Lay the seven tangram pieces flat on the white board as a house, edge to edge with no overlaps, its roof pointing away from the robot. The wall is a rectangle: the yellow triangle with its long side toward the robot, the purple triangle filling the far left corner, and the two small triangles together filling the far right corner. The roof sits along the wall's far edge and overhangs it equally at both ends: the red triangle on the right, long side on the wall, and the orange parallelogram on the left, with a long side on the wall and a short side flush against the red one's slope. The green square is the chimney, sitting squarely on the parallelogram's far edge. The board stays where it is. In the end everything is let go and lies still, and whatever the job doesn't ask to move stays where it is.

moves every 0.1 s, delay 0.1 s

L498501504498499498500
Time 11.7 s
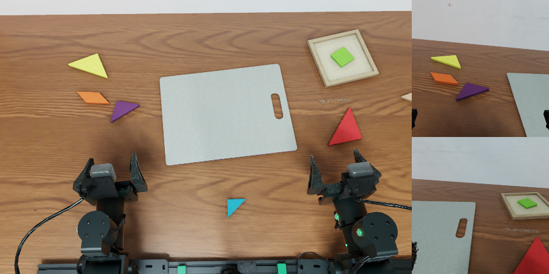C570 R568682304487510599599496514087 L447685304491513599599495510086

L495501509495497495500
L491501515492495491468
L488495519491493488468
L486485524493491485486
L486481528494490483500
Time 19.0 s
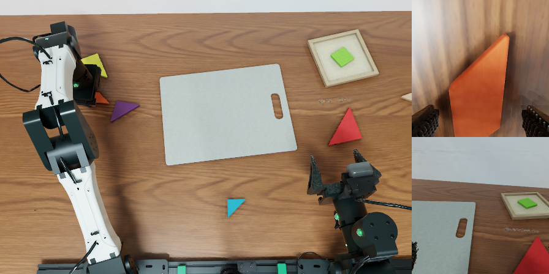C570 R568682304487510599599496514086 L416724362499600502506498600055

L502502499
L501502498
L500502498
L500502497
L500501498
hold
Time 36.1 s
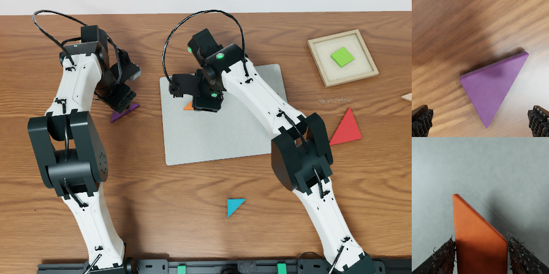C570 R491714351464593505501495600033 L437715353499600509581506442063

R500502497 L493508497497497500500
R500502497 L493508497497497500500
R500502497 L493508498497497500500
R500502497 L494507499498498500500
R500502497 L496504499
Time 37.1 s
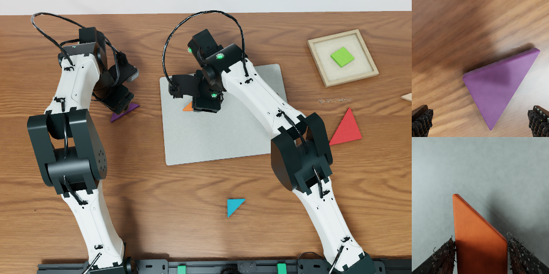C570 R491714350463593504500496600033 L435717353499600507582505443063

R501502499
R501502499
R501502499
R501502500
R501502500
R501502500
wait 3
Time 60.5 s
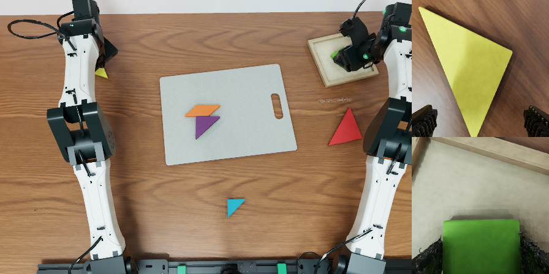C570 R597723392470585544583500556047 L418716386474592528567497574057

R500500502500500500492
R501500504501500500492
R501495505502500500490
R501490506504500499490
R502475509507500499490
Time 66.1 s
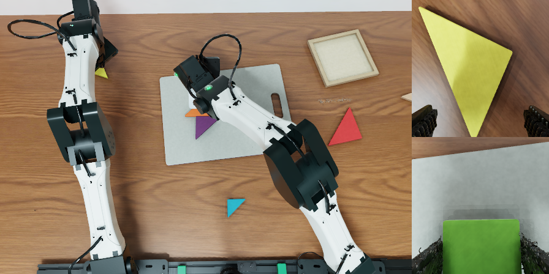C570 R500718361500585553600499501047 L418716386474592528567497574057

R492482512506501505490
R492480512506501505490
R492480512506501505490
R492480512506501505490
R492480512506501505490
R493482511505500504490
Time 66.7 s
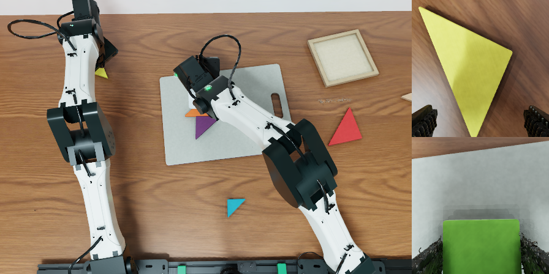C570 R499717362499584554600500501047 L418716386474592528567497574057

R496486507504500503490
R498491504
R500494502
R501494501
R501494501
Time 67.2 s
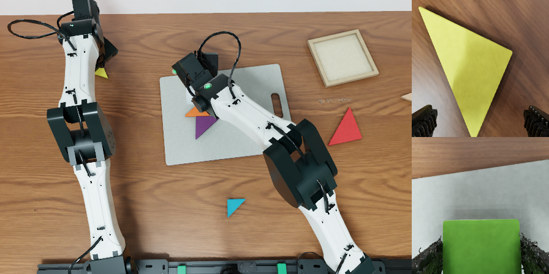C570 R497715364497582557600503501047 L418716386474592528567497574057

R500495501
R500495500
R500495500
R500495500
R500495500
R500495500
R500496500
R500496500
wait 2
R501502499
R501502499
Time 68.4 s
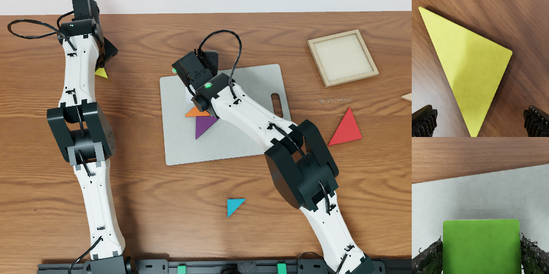C570 R497714364497582557600503501047 L418716386474592528567497574057

R501502499
R501507497498500499490
R502511496497501498490
R502514495497501498490
R503516495496501497490
R503518494496501497490
R503521494496501497490
R502523494495501497490
R502524493495501497490
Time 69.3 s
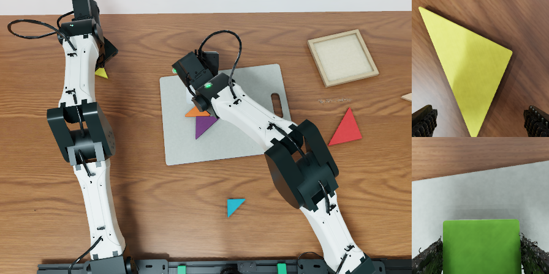C570 R498714363498582557600503500047 L418716386474592528567497574057

R502526493495501496490
R502525493495501496490
R502525493495500496490
R501525494496500497490
R500524494496500497490
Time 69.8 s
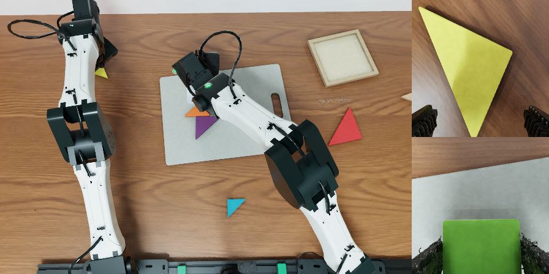C570 R498714363499583556600502499047 L418716386474592528567497574057

R501525494496500497490
R501524494496500497490
R501524494496500497490
R501520496496500497490
R501512497
R501503499
R500497501
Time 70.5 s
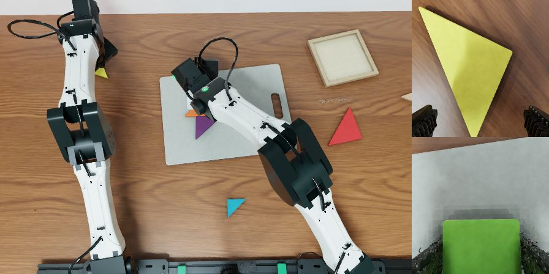C570 R499721361501585553600499499047 L418716386474592528567497574057

R500496501
R500496501
R499495502
R499496502
R499495502
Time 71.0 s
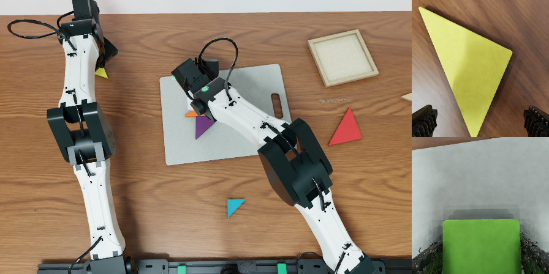C570 R499721361502586552600498499047 L418716386474592528567497574057

R498495502
R498495502
R498495502
R499496502
R499497501
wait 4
R500500499 L500507498498500500500
R500500498499500501490 L500512497497500500500
R500501497 L500516497497500499500
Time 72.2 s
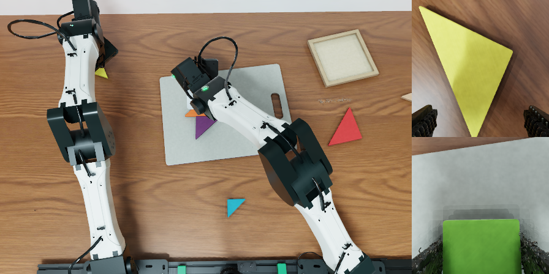C570 R499721361501585552600499499047 L418716385474592528567497574057

R500501497 L500517497497500499500
R500501496 L502517497496501499500
R500502496498500501490 L503517497496501499500
R501502495 L504518497496501499500
R500502495 L503515498
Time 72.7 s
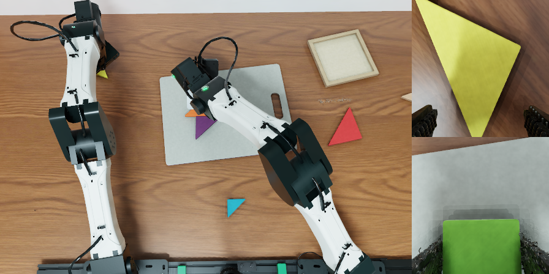C570 R499721361502585552600499499047 L418720385474593525567499574057

R500502495 L502513498
R500502496 L502512498
R500502495 L502512498
R500502496 L503513496497501499500
R500502496 L502512495496501499500
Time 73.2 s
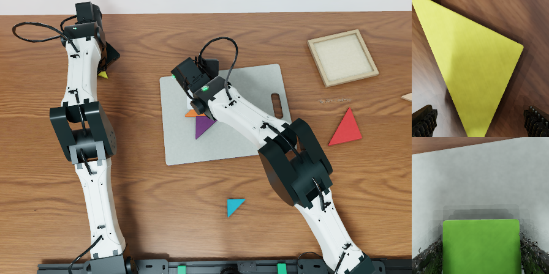C570 R499721361501585552600499498047 L418721385474593525567499574057

R500502496 L502512495497501499500
R501502496 L502511497
R501501497 L502510498
R500498499 L502509496
R499496500 L502509497
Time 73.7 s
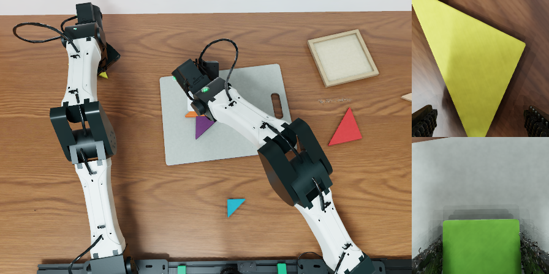C570 R499722360501586550600499499047 L418722385475594524567499574057

R499496500 L501508497
R499497500 L501504499
R499496501 L501502500
R500497501
R500498501
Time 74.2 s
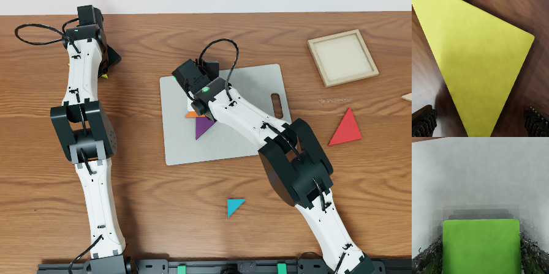C570 R499722360501586550600500499047 L419724384475594523567500574057

hold
hold
hold
hold
R500500500499500500516 L500498501500500501461
R500500500499500500516 L500498501500500501461
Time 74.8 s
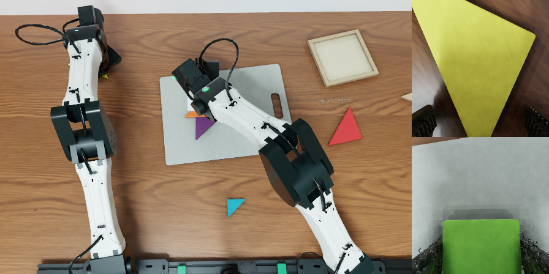C570 R499721360501586551600500499051 L419724384475594522567500574037

R499496501500500500511 L500498501500500500482
R499491502501500501500 L500498501500500500486
R497480503503500502500 L500498501500500500486
R496470505505500504500 L500498501501500500486
R496461505506500505500 L500495501
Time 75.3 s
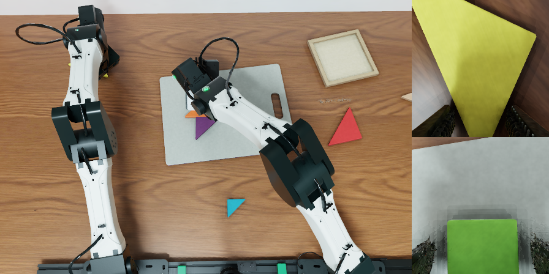C570 R498718360499585552600502499062 L419724384475594522567501574033

R496458505506500505500 L500491501502500500490
R509471504504501503500 L499482503504500501490
R522485504501503501500 L499472505505500501490
R535496502498504499489 L499463505507500501490
R545501504497505498489 L499452507509500502490
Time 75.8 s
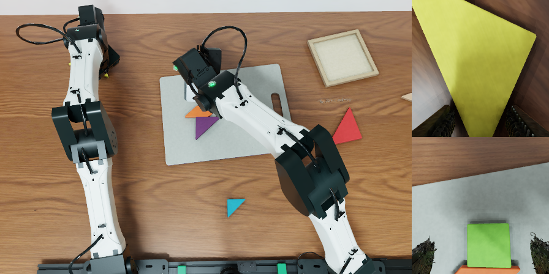C570 R499706361495582557600507498059 L419724384475594522568500574033

R543501504497505498494 L499448509510500502490
R541498503497504498500 L504449505510499501490
R541497502497503499500 L510454501509498500490
R545498501497504498500 L514459496507496500490
R548500502497504498500 L522463491506494498490
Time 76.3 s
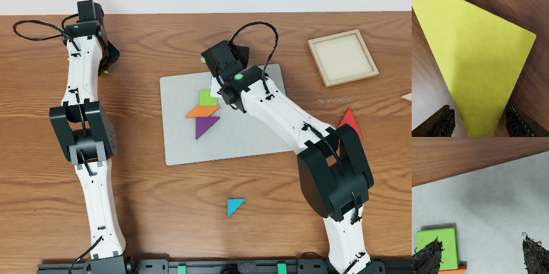C570 R518704362501584554599506489051 L422718384475593526568498573033

R547501501497505498500 L527467487505493498490
R545501501496504499500 L528467485506491497490
R545501501496504499500 L531465485507490497490
R546501500496505499500 L532465483506489497490
R547503498496505499500 L533466482506489497490
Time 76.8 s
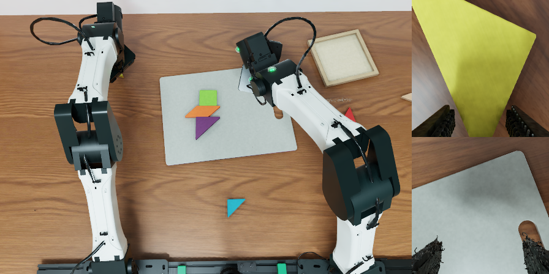C570 R537702363507585552598505479051 L436715378478595523564496576033

R547504498495505499500 L533468481506489498490
R547505498495505499500 L532470479505489498490
R546505498495505499500 L531471479505489498490
R546505496495505499500 L531473478505489498490
R546505496495506499500 L531474477505489498490
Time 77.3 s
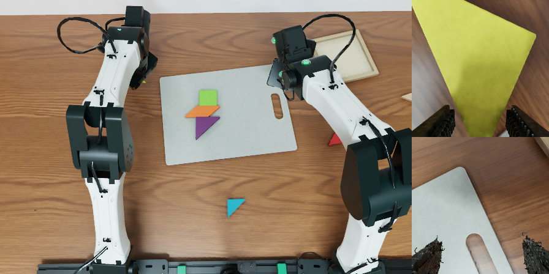C570 R554702363511587549595505469051 L451712371480595522559495580033

R546505496495506499500 L531475477504489499490
R546506497495506499500 L531475477504489499490
R547507496495506500500 L531477478504489499490
R546507496495506500500 L530478478505489499490
R546507497495506500500 L530479478505490499490
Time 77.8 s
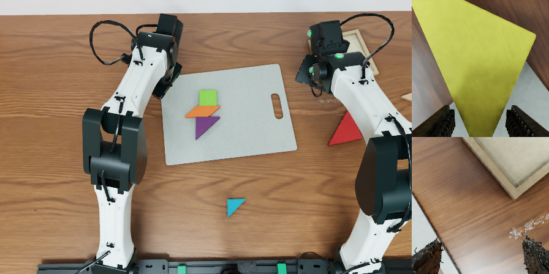C570 R574702363517588544590504457051 L469710362481596519554494584033

R545507498495506500500 L530479477504490499490
R545507500495505501500 L530480477504490499490
R545507502496505501500 L530481477505490500490
R545508505496505501500 L530482477505490500490
R545513504495506501500 L529483477504491500490
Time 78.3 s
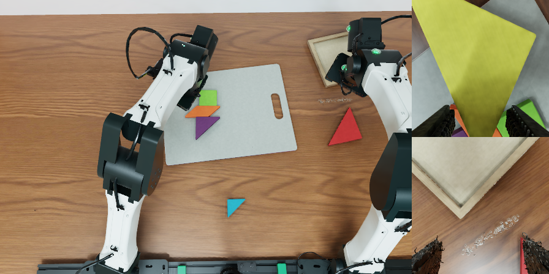C570 R593701361521590539585504447051 L486710352480597517549495587033

R545518504494506502500 L529484478505491500490
R545519503494505502500 L529485479505491500490
R545518504495505502500 L529486480505491500490
R545518504495505502500 L529487481505491500490
R546518503495505503500 L531489483506491500490
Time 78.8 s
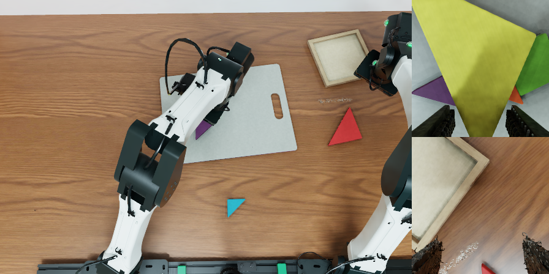C570 R611702362523591534578503437051 L501711342479597515546497589033

R546520502495505503500 L532491486506491500490
R546520502495504503500 L530495487506491500490
R545521502496504503500 L527500488505491501490
R544521503496504503500 L524502488504491501490
R544522502496504503500 L519503492503492501490
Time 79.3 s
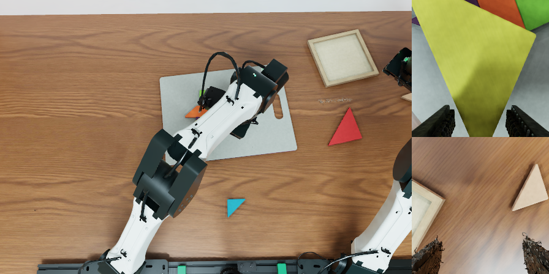C570 R629704362524592530571504430051 L516711334478596516542494590033

R541522502496503503500 L514503495503492502490
R535522501496502503500 L509503497503493502490
R524521501496501503500 L504501500503494501490
R518522501496500503500 L500500501503495501490
R516524500496500503500 L497500503502496502490
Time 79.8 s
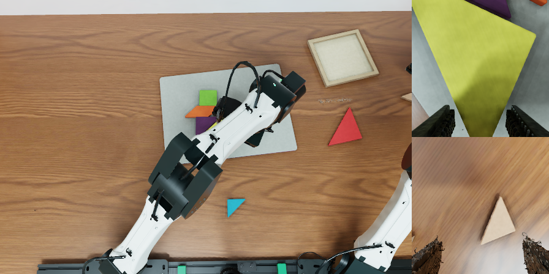C570 R642706363525593527567503426051 L521714331477596515539495592033

R517525499496500503500 L496502503502497502490
R516525498495500503500 L496503503502497502490
R511526497495499503500 L496501503502497502490
R507526498496499503500 L496502503502497502490
R504527498496498503500 L496502503502498502490
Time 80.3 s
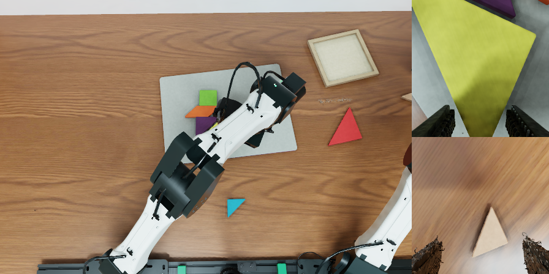C570 R645708363524594525566503425051 L521716331475596514538497592033

R504527498496499503500 L496500503502498502490
R504528497495499503500 L496499503502498502490
R504529497495499503500 L496498504502498502490
R504527497495499503500 L497497504503498501490
R504523498496499502500 L497496504503498501490
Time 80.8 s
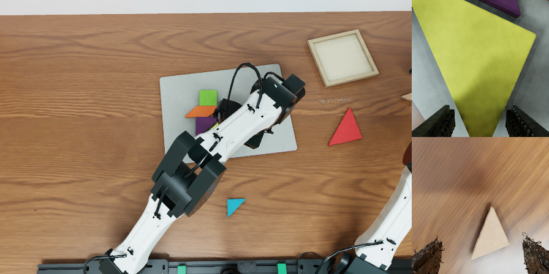C570 R645711363522595523566503425051 L521717331474596513538498592033

R505520498497499502500 L497495504503498501490
R505519498497499502500 L497496503503498501490
R505519498497499502500 L498496503
R505519498497499502500 L499497502
R504517498497499502500 L499497501
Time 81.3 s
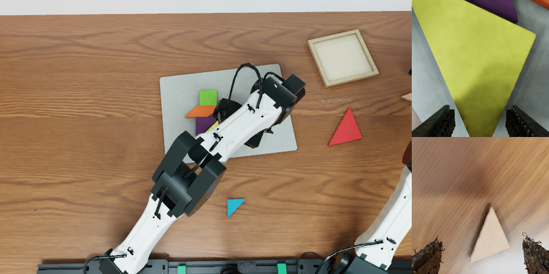C570 R645713363522595523566503425051 L520716331473595515537496593033

R502510499 L500497500
R500503500 L500497500
R500498501 L500497500
R500498501 L500498500
R500498501 L500498500
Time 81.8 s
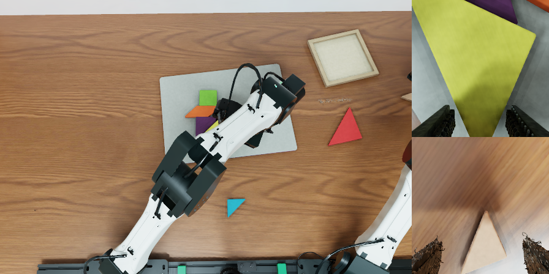C570 R646717362521596521567502426051 L520716332472595515536496593033

L500498500
L500498500
L500498500
L500498500
L500498500
L500498500
L500498499
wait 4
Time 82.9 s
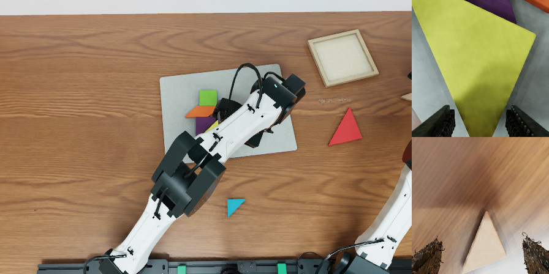C570 R646716362521596521567502426051 L520716332473595515536496593033

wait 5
L499505500498500501490
L497509500
L497512500497500502490
L497514499497501503490
L497516499496501503490
L496519499496501503490
L495521498495501504490
L495522498495501504490
L494523498495501504490
L494523498495501504490
L494523497495501504490
L494523497495501504490
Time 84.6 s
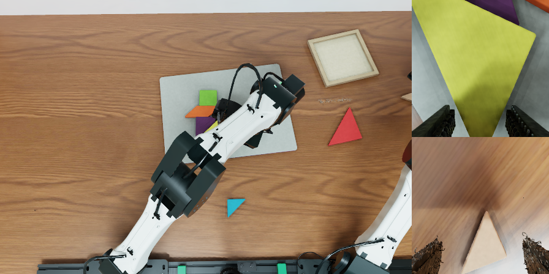C570 R646716362521596521567502426051 L519716331472595515537497593033

L494522498495501504490
L495521498495501504490
L495521498495500504490
L496518499496500503490
L498510501
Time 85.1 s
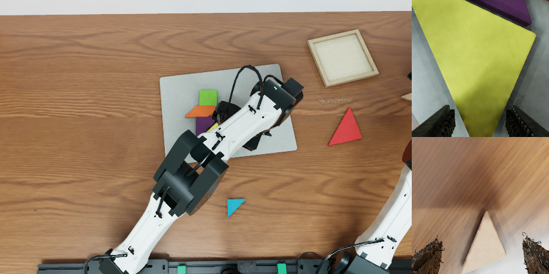C570 R646716362521596521567502426051 L518721330469594511538502593033

L500501503
L501498503
L501498503
L502499502
L501499501
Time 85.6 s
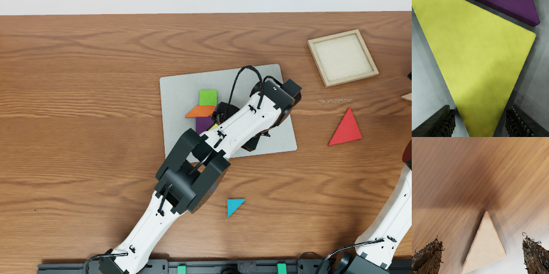C570 R646716362521596521567502426051 L518722331469594511537502593033

hold
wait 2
R499507499499500500500 L499499500
R499512498498500501500 L498499501501500501490
R499517497 L498499501
R499516498 L498499501
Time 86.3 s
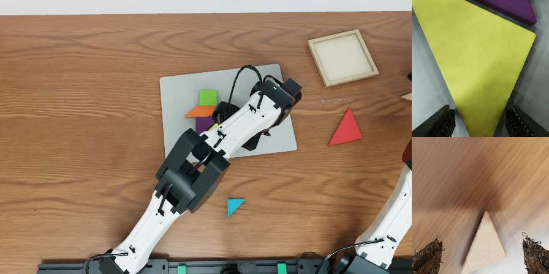C570 R646718362520596520567501426051 L518722331469595511537502593033

R499514497498500501500 L497499501501500502490
R498515495497500501500 L497499502
R498518495496500502500 L497499502
R498518495497500502500 L498499503502500502490
R498515496497500502500 L498499502
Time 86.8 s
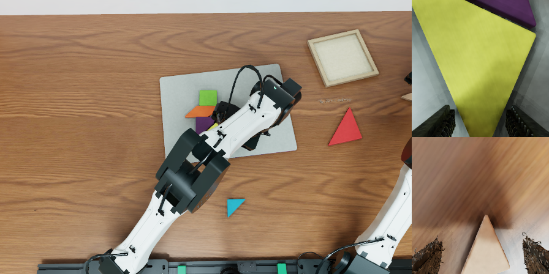C570 R646723362519597518567501426051 L518722331468594511537502593033

R499510497
R500507498
R500504498
R500502498
hold
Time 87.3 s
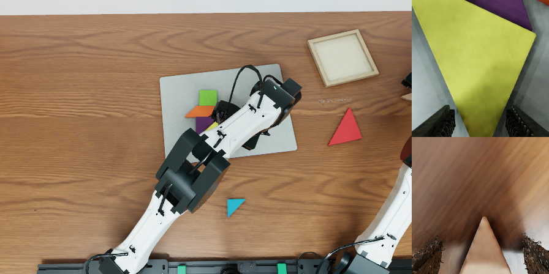C570 R646725361518597516567500426051 L517721332467594512538501593032

hold
hold
R500501499
R500501499
R500502499
R500501499
hold
R500501499
hold
hold
R500501499
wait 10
R500501499500500500464 L501500500500500500516
R500501499500500500464 L500500500500500500516
R500500499500500500483 L501497500501500499512
R500498498500500500488 L502493501502500498500
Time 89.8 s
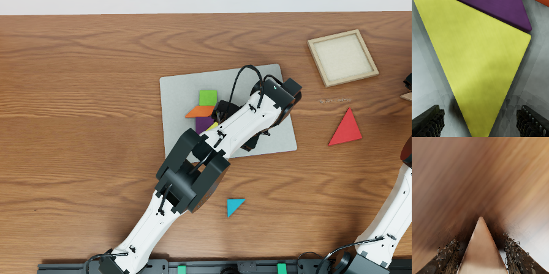C570 R646724361518597517567500426028 L517721332467594512537501593047

R499498498500500500488 L503484502503500497500
R500498498500500500488 L505475503505500495500
R500494499 L506465505507500493500
R500490500501500499490 L508455506509500491500
R502478503503500498490 L498456505507501491500
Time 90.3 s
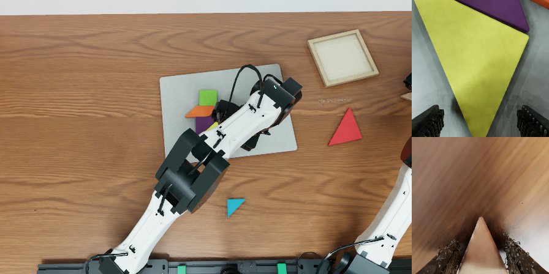C570 R646724361518597517567500426028 L518718332469594514537498593048

R503466504505500497490 L488463502504502492500
R503453507508500495490 L471473498499503494507
R505440509511500494490 L460481496495504495507
R505437511512500493490 L465484495494504496500
R497446509510501495490 L467482494495505495500
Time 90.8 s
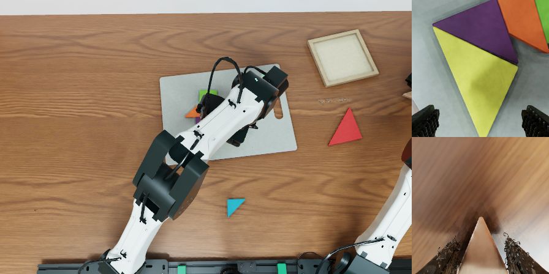C570 R646718362520596520567502426028 L507710333473595514536497593054

R487460506507502497490 L467482492495506493500
R481470505505502498490 L464482491495506493500
R472472504505504499490 L461482492495506492500
R463467506506504499490 L461484492495506492500
R461463506507505498490 L464486491495506492500
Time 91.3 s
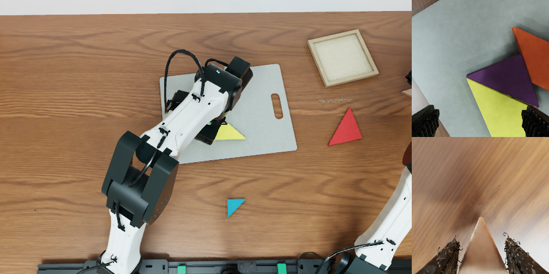C570 R639715359518597519565503424028 L491707331477597507537502593054

R461461506508506498490 L465487491496505491500
R461463504507507498490 L466488491497505491500
R460466503507508499490 L465488491497504491500
R472470505507506498490 L477489493499504493500
R471471504506506498490 L477490493499504492500
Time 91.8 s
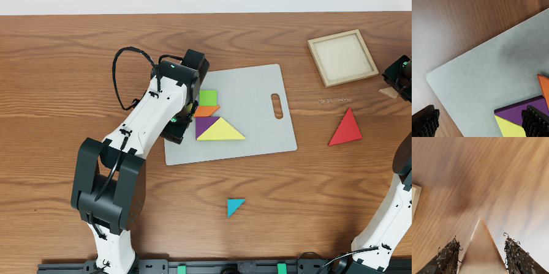C570 R622710358516597519561505421028 L476705329484599501537505593054

R468472502506506498490 L474491491499504492500
R461471501506507498490 L466491491499503491500
R470471504506505498490 L476491493501503492500
R470471504507505498490 L480491493502503492500
R467474500506505499490 L480492493502503492500
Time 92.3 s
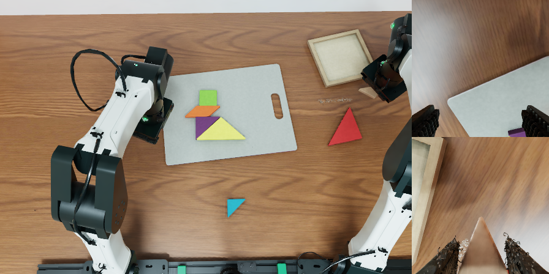C570 R608709357516597519557507418028 L464704328490599498536506593054

R462474497505506499490 L474492492501502492500
R469474502506505498490 L482492494502503494500
R468475501505505498490 L488493494502503494500
R467477498505505498490 L490493493502503494500
R462477497505506499490 L486493493503502494500
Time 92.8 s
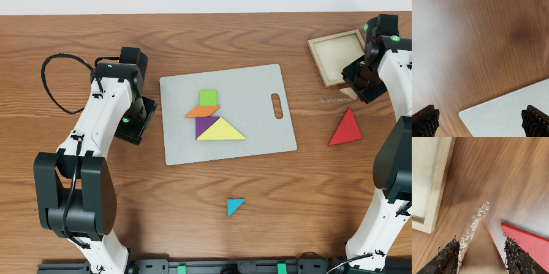C570 R595708355515597518553507416028 L455704327495600496535505594054

R469477499505504499490 L490493494503502495500
R469477500505504499490 L495493495503503496500
R467478498505505499490 L498494496503503496500
R461478496505505499490 L497494496503502496500
R469478498505504499490 L498494495503502496500
